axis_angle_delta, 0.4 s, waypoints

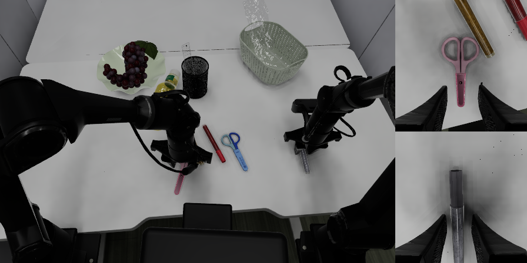R 261 -312 12, 0 0 -100, 1 -100 0, 31. L 192 28 59, 0 0 -100, -24 -97 0, 39. Camera -114 -1 697, 54 -1 -84, -1 -100 1

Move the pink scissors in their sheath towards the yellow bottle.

right position: 0.0 0.0 0.4; rotation: -0.55 -0.65 -0.53 0.1; gripper: 3.2
left position: 0.2 0.1 -4.7; gripper: 3.8
